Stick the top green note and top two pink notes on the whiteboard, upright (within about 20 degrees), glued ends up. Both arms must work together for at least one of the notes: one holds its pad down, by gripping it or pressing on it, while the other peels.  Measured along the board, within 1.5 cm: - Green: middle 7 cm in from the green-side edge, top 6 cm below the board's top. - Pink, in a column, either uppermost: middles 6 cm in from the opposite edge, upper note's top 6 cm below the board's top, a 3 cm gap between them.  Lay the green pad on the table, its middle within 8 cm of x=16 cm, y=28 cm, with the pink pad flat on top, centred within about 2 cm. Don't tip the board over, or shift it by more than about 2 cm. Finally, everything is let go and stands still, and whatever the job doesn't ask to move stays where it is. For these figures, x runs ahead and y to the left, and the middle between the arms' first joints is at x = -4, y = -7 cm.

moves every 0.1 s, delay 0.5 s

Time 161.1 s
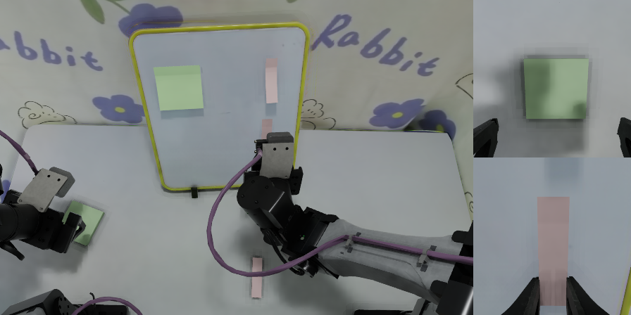C567 R513652320494536593600502505018 L413665286509597524594500465090

R501495505502501500514
R502496505501501500508
R501496505
R501497503
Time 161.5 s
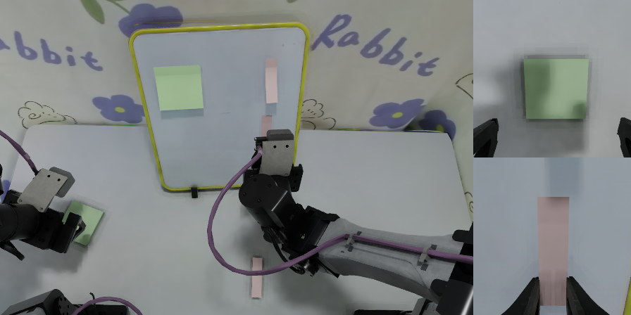C567 R513650321493533594600503506018 L413665286509597524594500465090

R499497502
R498498501
R498498501
hold
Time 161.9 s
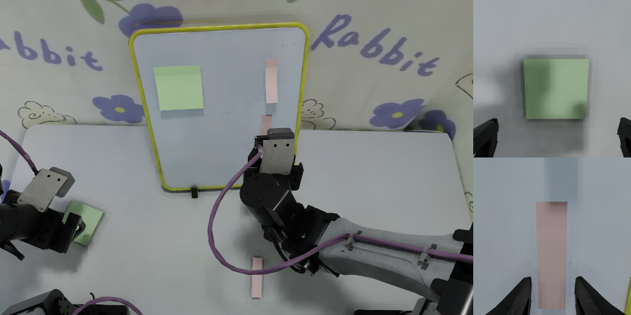C567 R514649322494532595600503505031 L413665286509597524594500465090

hold
hold
hold
R500493493
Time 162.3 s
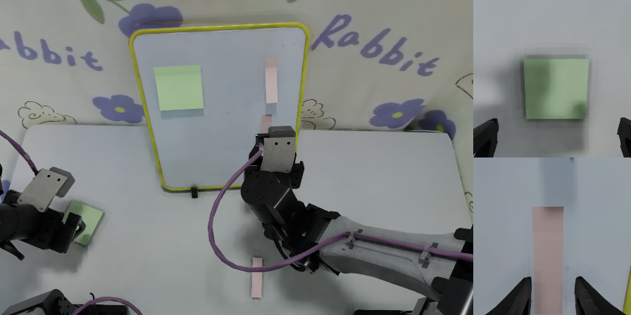C567 R514649322494532595600503505031 L413665286509597524594500465090

R500485488
R501474496500500500478
R501464506501500502478
R500471511501500502479
R501484510500500500483
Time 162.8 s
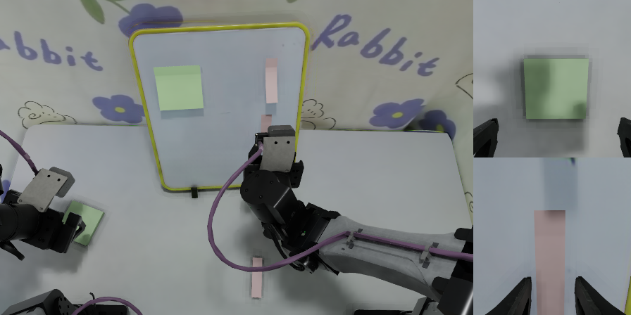C567 R513649322494532595600503505031 L413665286509597524594500465090

R501497507499499499483
R500500504499498499483
R498501504
R497502505
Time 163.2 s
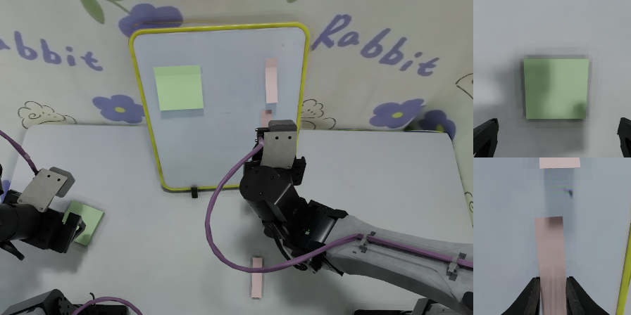C567 R513640324495530595600505504018 L413665286509597524594500465090

R497502505
R497502504
R497502502
R497502501
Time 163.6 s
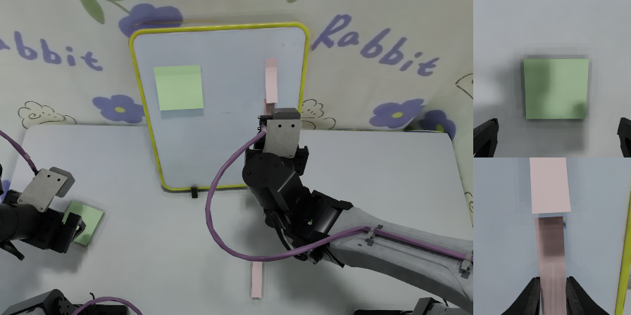C567 R514639325496531595600504503018 L413665286509597524594500465090

R497502501
R498502500
R498502500
R498502499
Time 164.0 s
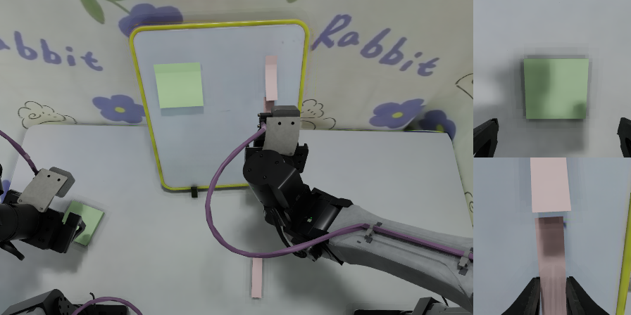C567 R514639326496531595600504503018 L413665286509597524594500465090

R498502499
R499502499
R499502499
R499502499
R499502499
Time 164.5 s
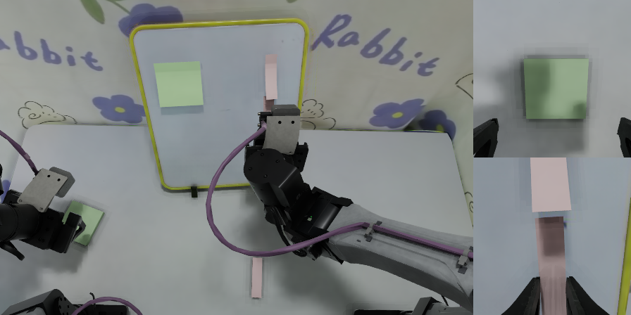C567 R514639327495530595600504504018 L413665286509597524594500465090

R499502499
R499502499
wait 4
R500501498
R500500497
R500500497
R500499496
R500499495
R500498494
R500497493
R500497493
R500496494
R500496495
R501499494
R501503492
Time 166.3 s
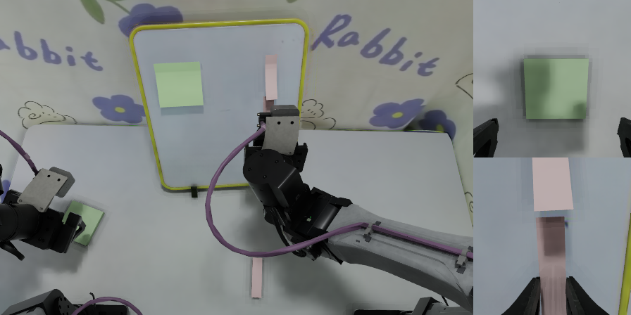C567 R514639327495530595600504504018 L413665286509597524594500465090

R502506491
R502510490
R503509491
R503509492
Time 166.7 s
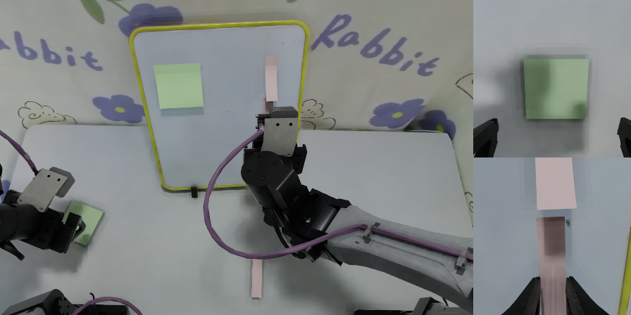C567 R513639326495531595600503504018 L413665286509597524594500465090

R504506494
R504505494502502503490
R505506494502502503490
R505505494502502503490
R505502496502503503490
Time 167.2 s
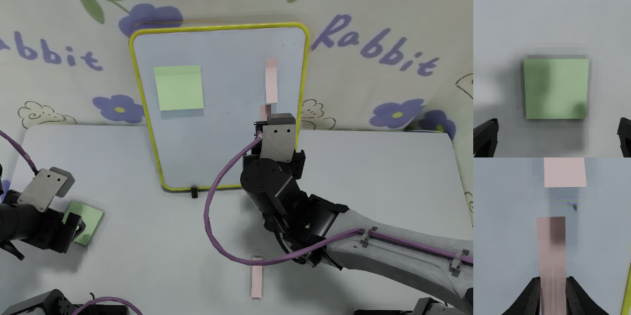C567 R513642324494532594600502506018 L413665286509597524594500465090

R504499497502503503490
R504498498502503503490
R504498498502503503490
R504498498502503503490
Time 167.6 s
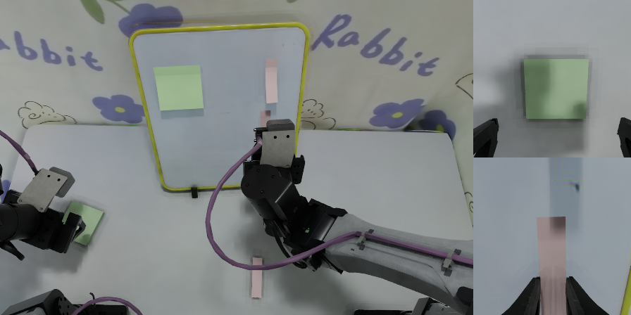C567 R513645322493533594600501507018 L413665286509597524594500465090

R504498498502503503490
R504497498502503503490
R504495500502503502490
R503495501502502502490
R503495501
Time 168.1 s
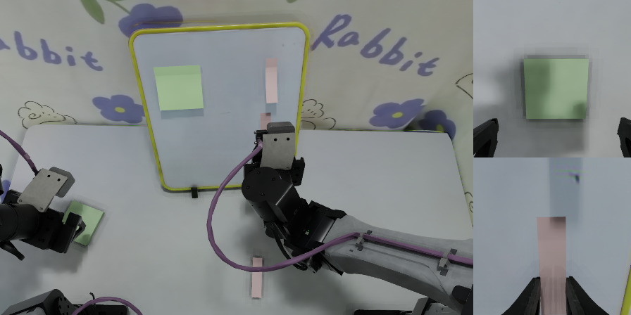C567 R513646322492533594600502507018 L413665286509597524594500465090

R502496501
R502497500
R501497500
R501497500
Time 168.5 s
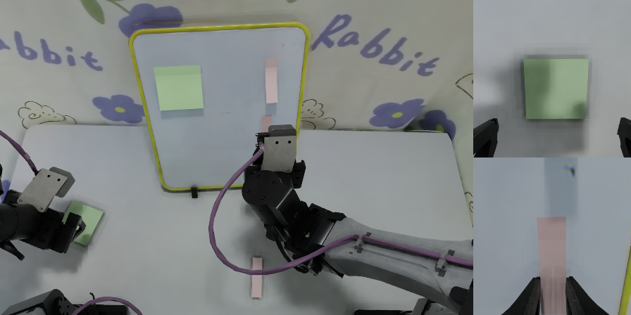C567 R513646321493532594600504506018 L413665286509597524594500465090

R500497500
R500497501
R500498500
hold
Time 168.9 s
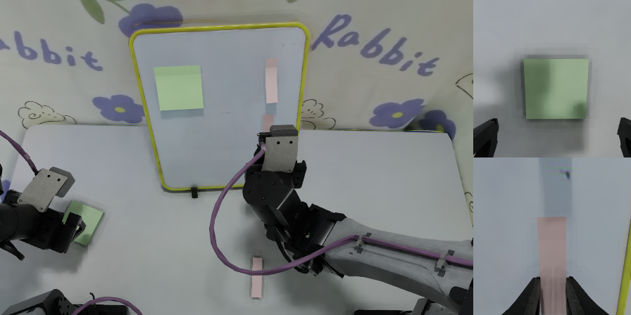C567 R514646321494531595600504505018 L413665286509597524594500465090

hold
hold
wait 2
R500501501502500499490
R501501502504499499490
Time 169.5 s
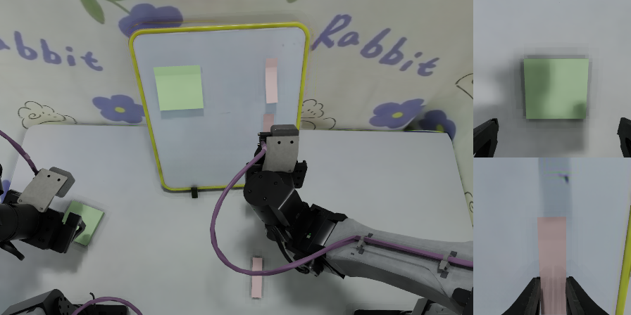C567 R514645321494531595600505505018 L413665286509597524594500465090

R502502503506499499490
R501503504506499498490
R500504505506499498490
R501503505506499498490
R501504505504500498490
R501504506502500498490
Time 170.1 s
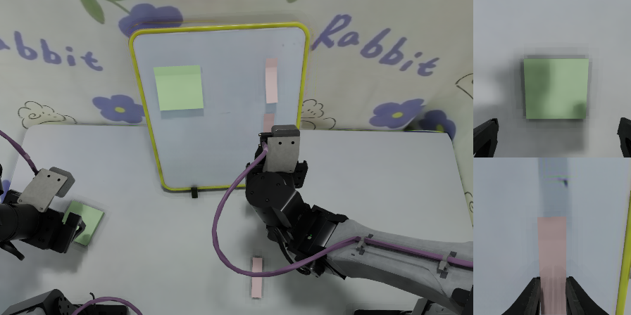C567 R514645321492528596600505506018 L413665286509597524594500465090

R500505506
R501506507
R500507505
R499507504
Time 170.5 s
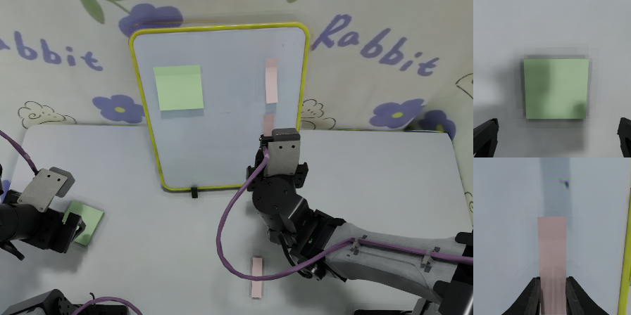C567 R514645322491522597600504508018 L413665286509597524594500465090

R498506503
R498507503
R498507503
R498506503
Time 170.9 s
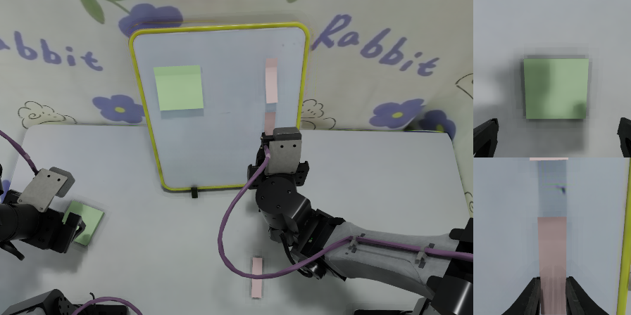C567 R515645323492521597600504508018 L413665286509597524594500465090

R498502502
R497499502
R497498501
R497498501
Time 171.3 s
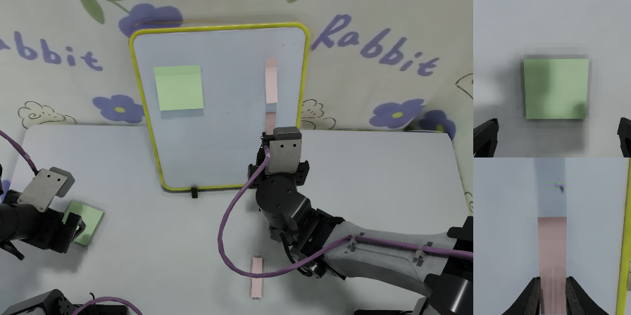C567 R515646323492522597600503507018 L413665286509597524594500465090

R498498501
R498499501
hold
hold
hold
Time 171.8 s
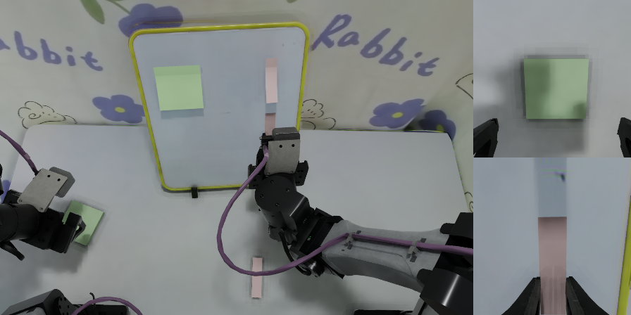C567 R515647323492522597600502508018 L413665286509597524594500465090

R500500500500500500516
R500500500500500500516
R500500500500500500514
R502501499
R502501499
R502501499
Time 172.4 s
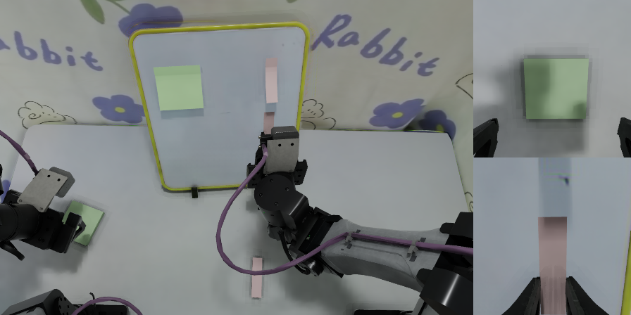C567 R514646324492522597600503508019 L413665286509597524594500465090

R502501499
R502501499
R502501499
R502501499
R501500496
R501499493
R501498491
R502497490
R501495488
R501493488
R501494490
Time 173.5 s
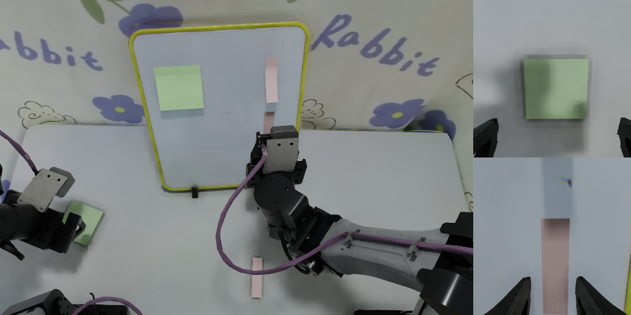C567 R514646324491522597600503508032 L413665286509597524594500465090

R502496493
R502498495
R502498495
R502498495
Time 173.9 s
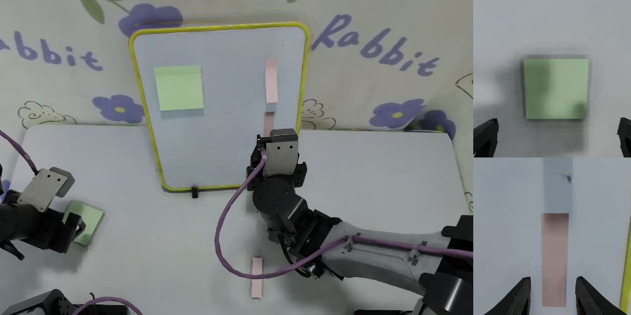C567 R514646322492522597600502508032 L413665286509597524594500465090

R502498495
R501497496
R500498498
hold
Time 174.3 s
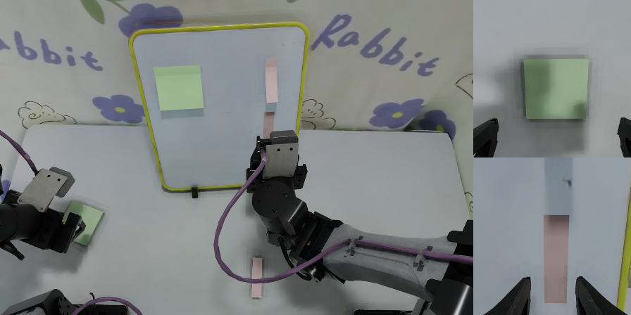C567 R514645321492522597600502508032 L413665286509597524594500465090

hold
hold
R500495490 L514500496499499501495
R501490479 L529500492498498501495
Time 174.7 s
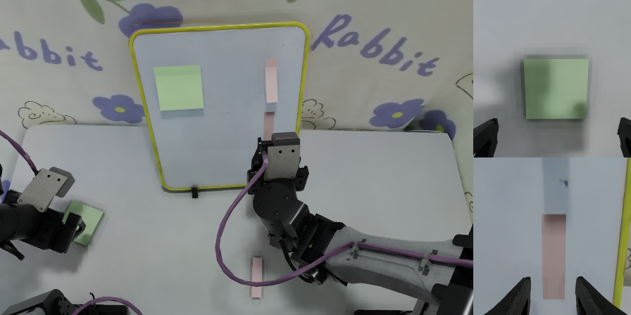C567 R514644320492522597600503508032 L413665286509597524594500465090

R502489478 L530500490497497501495
R512489478497501500500 L531502486495493500495
R524495478493501498500 L530504484493490501495
R531497473491501496500 L537504482493490501495
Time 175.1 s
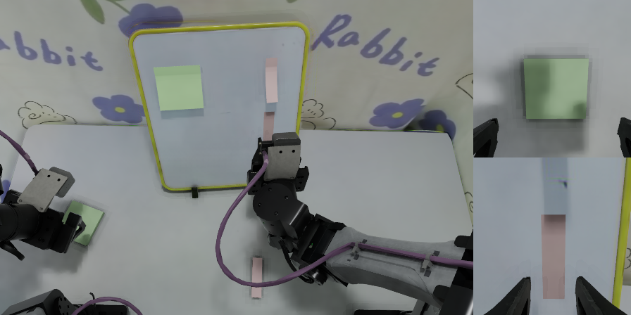C567 R514645320492522597600503507032 L413665286509597524594500466089

R523501480492501496500 L524504485495490501495
R527509484489500494507 L521504486495487502495
R535517486485499492507 L523504486495487503495
R543516484483498492500 L533504485495489503495
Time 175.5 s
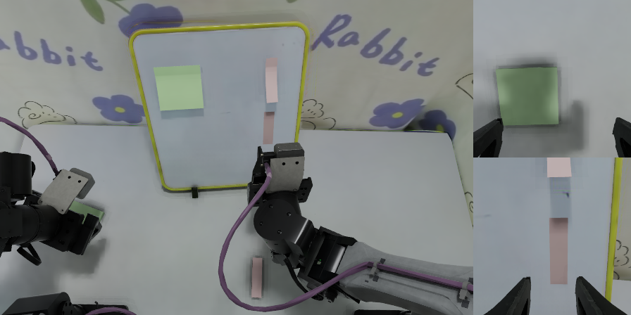C567 R515640313490522597599505509032 L424663285509597524593500463082

R534513488485498494500 L523503489496489503495
R533518487484497493500 L522500493498487503495
R535524485481496492500 L527497496499487502495
R542521483480496493500 L536496495499489502495
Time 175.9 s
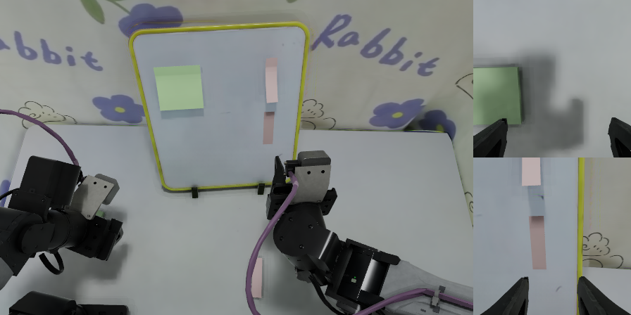C567 R524636305490530595599505509039 L437664280509598519593498465074

R531517486483496494500 L527497498500490501495
R529520484482495493505 L528498499501489501495
R530522482481493492505 L531498498501489501495
R538519481480494493500 L540498496501491502495
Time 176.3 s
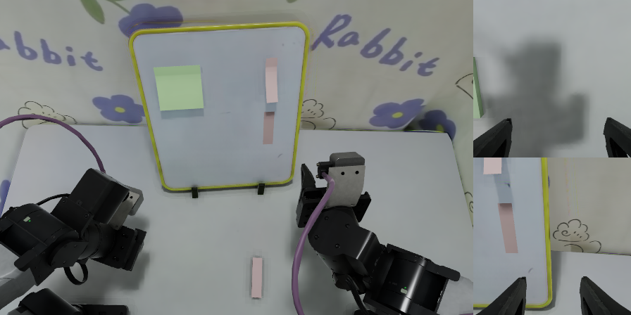C567 R536636302491540591600504509039 L447666275507599513595498468067

R527512484484493495500 L532498499501491501495
R524512483484491496500 L531499500501490500495
R524512482483490496500 L533500498501491500495
R531511481482491496500 L539501495500492501495
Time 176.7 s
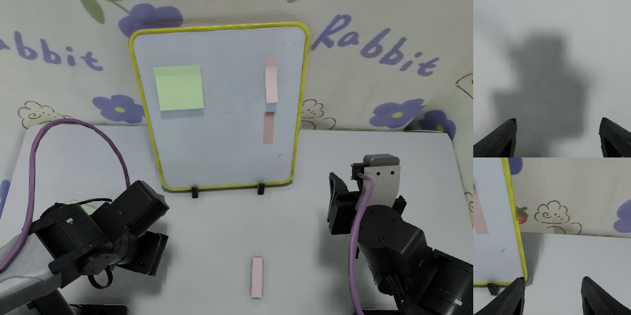C567 R547638299491550586600504507042 L456666272505599510596498472061

R520506484486490498500 L531500496501494501495
R516505484486488499500 L531500497500493501495
R518508483486487499500 L533501495500492501495
R526507482485488499500 L539503492499493502495
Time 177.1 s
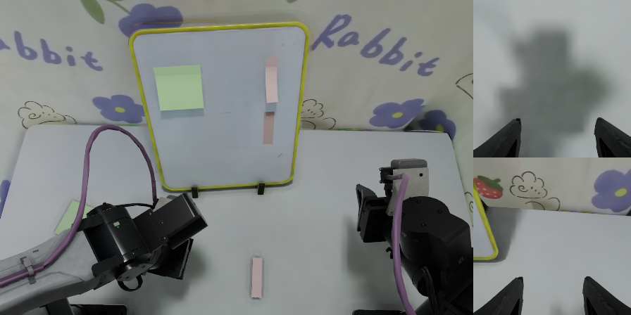C567 R561643294495565576600501506043 L468666269503600508597498477053

R516504487489487499500 L530503491499494502500
R499501492493485501500 L530503492498494502500
R488497497497485502500 L532503491498493502500
R489494500500489502500 L537505489497494502500
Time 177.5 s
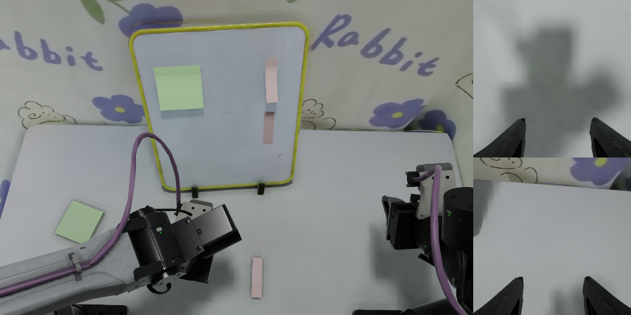C567 R571645290497573568600499505043 L478666268504600507598498480047

R492493502501493502500 L527505489497495503500
R494493503501495502500 L519505490497495503500
R495493503501496502500 L515504491498496504500
R496494503501497502500 L515505491498497504500
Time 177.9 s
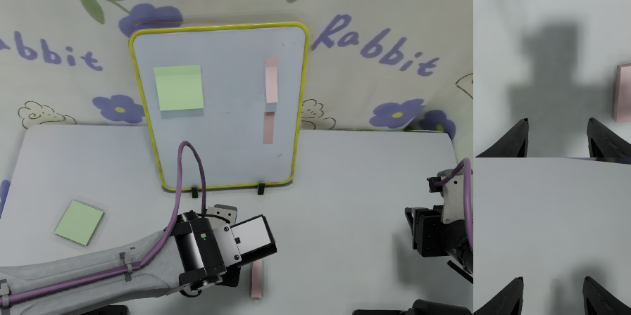C567 R579648286497582558600498509043 L491667265503600506599498485044

R498497502 L513505492498497504500
L509505493498497504500
L506504494498497504500
L505504494499498504500
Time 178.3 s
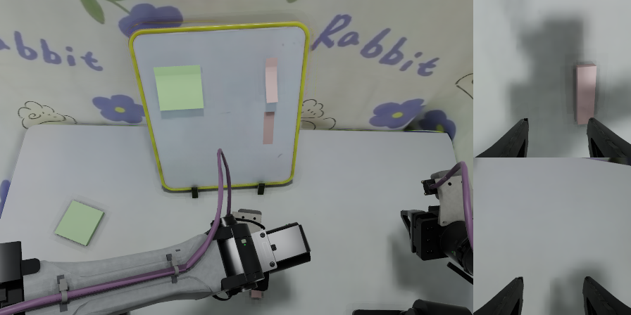C567 R578648286494581558599498514043 L501668263504600504599497488044

L504505494499499505500
L504505494499499505500
L504505494499499504500
L501504495499499504500
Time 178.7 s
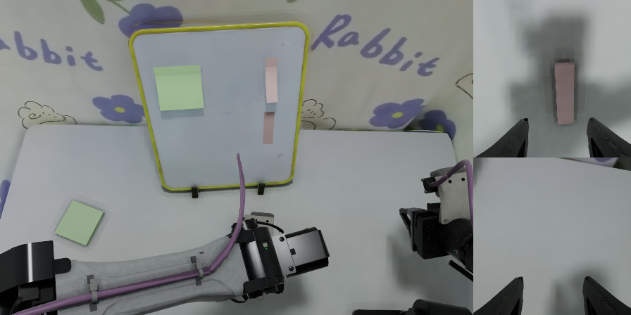C567 R577647286491581558599499516043 L506669262504600502599496490044

L498504495499499504500
L497504496499499504500
L496504497500499504500
L496504497500499504500
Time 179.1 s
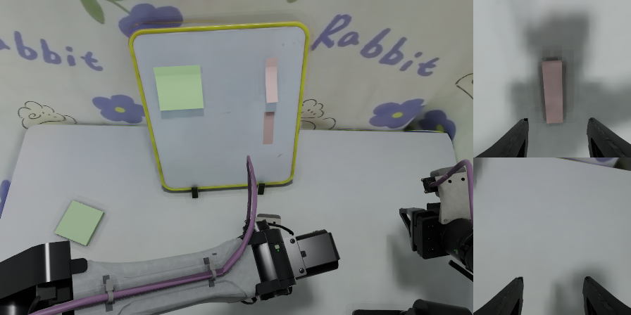C567 R577647286491581558599500516043 L509669261503600502600497491044

L496504497500500504500
L496504497500500504500
L497502499
hold
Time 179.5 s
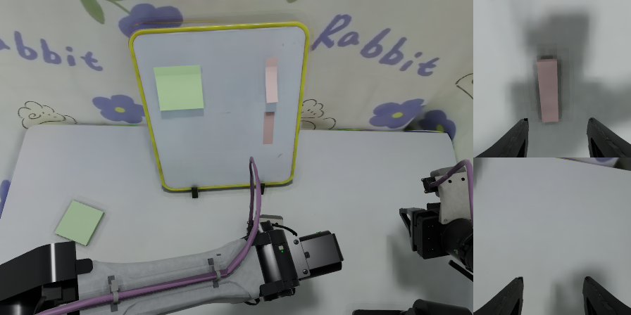C567 R577647286491581558599500516043 L510669260504600501600497492044

hold
hold
hold
L500510502500499500500
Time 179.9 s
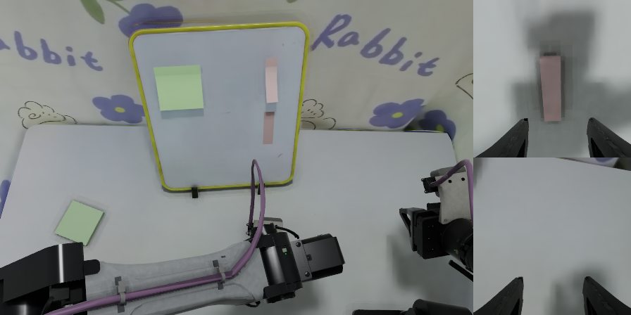C567 R577647286491581558599500516043 L509671259500600500600500492044

L499517502500497500500
L499521503500497500500
L498523502
L498521502
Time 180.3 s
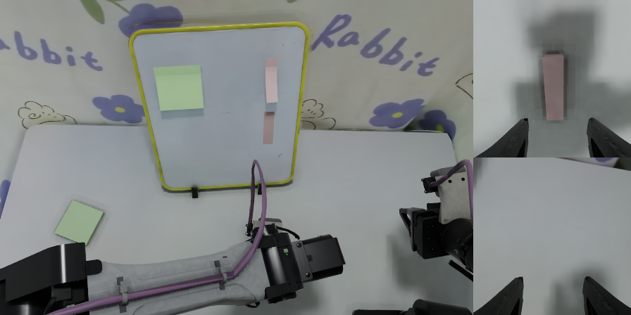C567 R577647286491581558599500516043 L509670259500600500600500492044

L499519501500498499500
L499514501
L499513501
L499513501
L498515501
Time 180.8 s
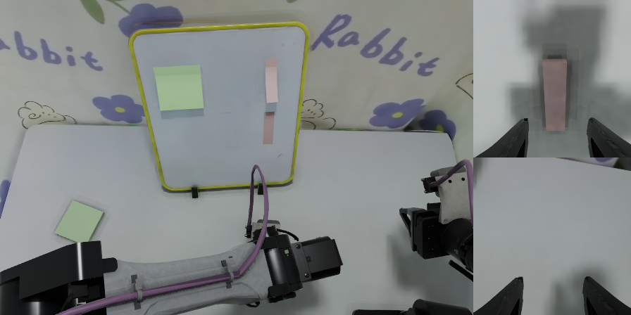C567 R577647286491581558599499516043 L509676259499600500600501493044

L497514501
L497512501
L498511501
L497509501
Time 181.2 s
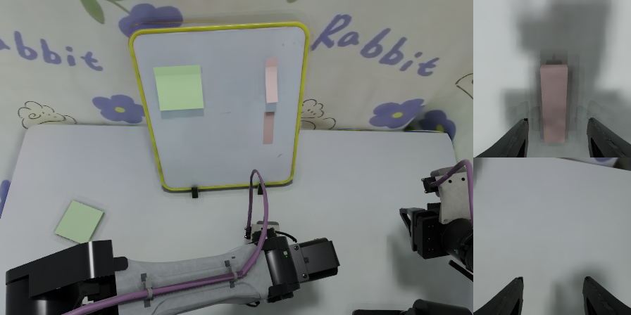C567 R577647286491581558599499516043 L509678259500600500600500494044

L496509501
L496507500
L496507500
L496506501
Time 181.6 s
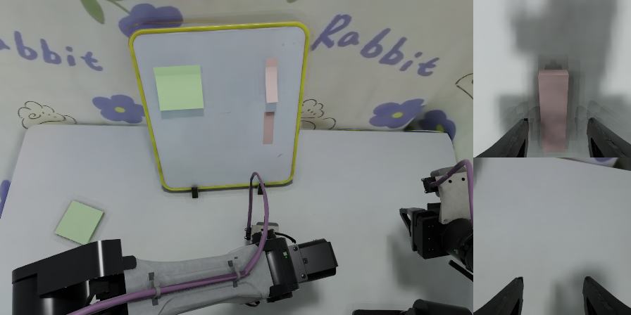C567 R577647286491581558599499516043 L509680259499600500600501495044

L496506501
L497505500
L498503501
L499502501
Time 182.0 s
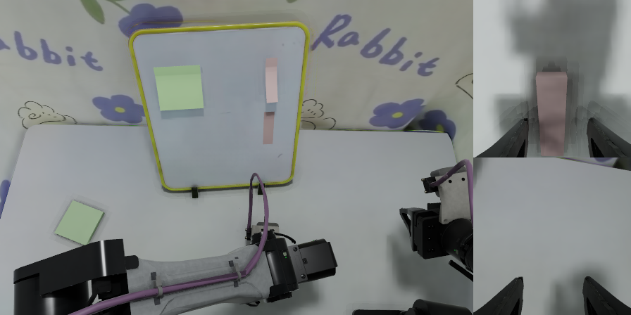C567 R577647286491581558599499516043 L510681259500600500600500495044

hold
hold
hold
hold
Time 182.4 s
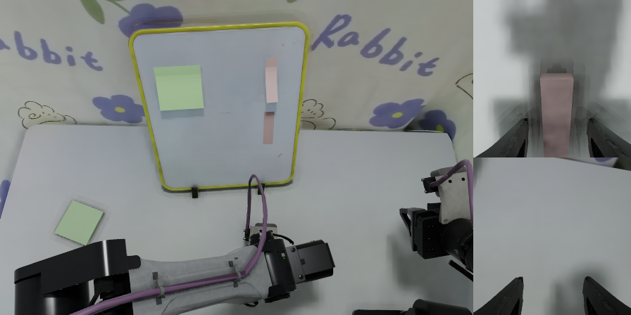C567 R577647286491581558599499516043 L509682259499600500600501495044

hold
L500500500500500500495
L500500500500500500495
L500500500500500500493
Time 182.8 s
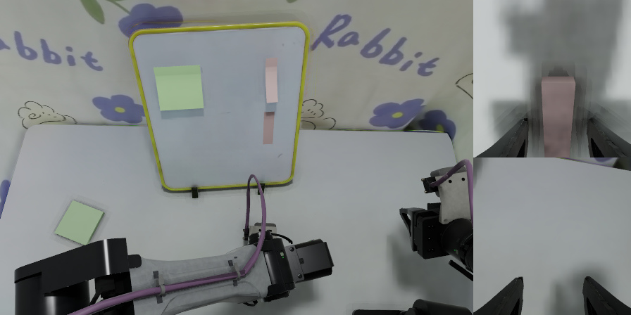C567 R577647286491581558599499516043 L509683259500600500600500495044

L500500500500500500493
L500500500500500500493
L500500500500500500493
L500500500500500500493
L500500500500500500493
L500500500500500500493
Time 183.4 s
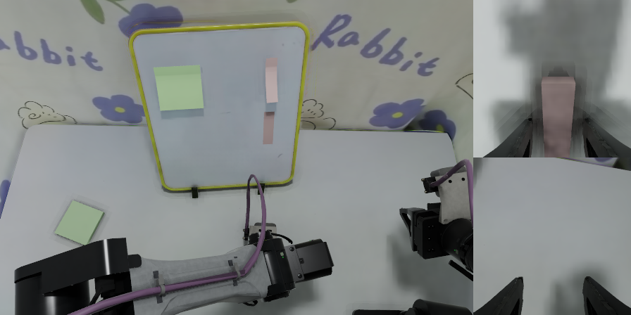C567 R577647286491581558599499516043 L509683259500600500600500495036

L500499500500500500493
L500500500500500500493
L500500500500500500493
L500500500500500500495
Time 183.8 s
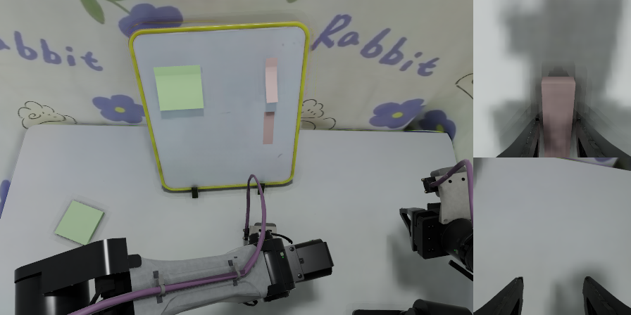C567 R577647286491581558599499516043 L509683259500600500600500495025

L500500500500500500495
L493484502500501500506
L485469504
L472466508500502500500
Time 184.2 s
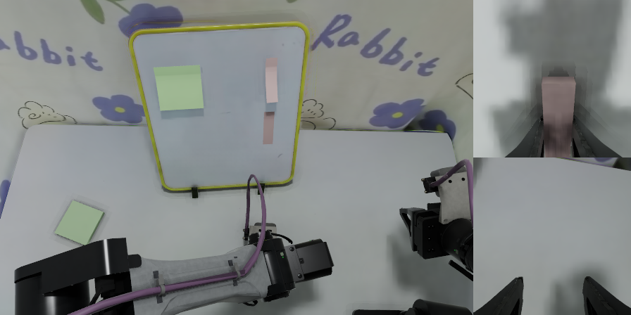C567 R577647286491581558599499516043 L509683259500600500600500495019

L463465510500504499500
L457472510500506499500
L468482506500506500500
L469488506500507500500
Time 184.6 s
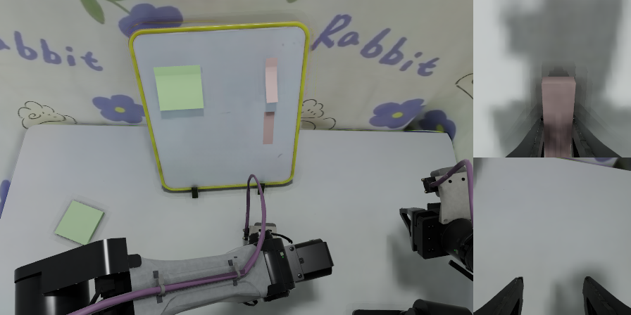C567 R577647286491581558599499516043 L507682260499600500600501496019

L467491508501507499500
L460491511501507499500
L471489510501507497500
L474489511502508496500
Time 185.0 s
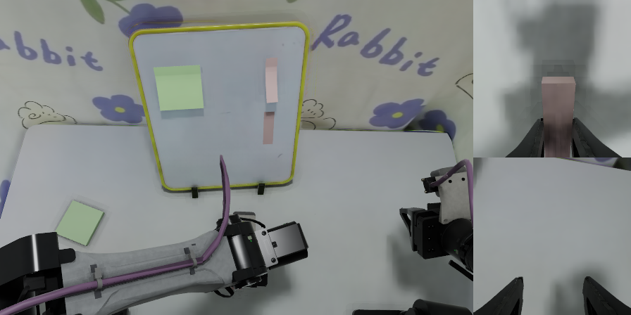C567 R577647286491581558599499516043 L497675263499600500600501495019

L470491511502509497500
L462493512502509497500
L472492511502508497500
L472492511502509497500
